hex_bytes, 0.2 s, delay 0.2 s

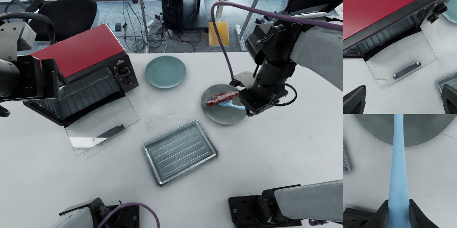R 226 439 218, 8 99 -11, 89 -3 45, 16. L -271 277 202, -3 88 47, 100 -1 8, 75. Camera 591, -3 90 44, 100 3 0

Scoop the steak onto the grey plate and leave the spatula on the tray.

7337EF81E80C7CD7FCFFF80080080080080080027D
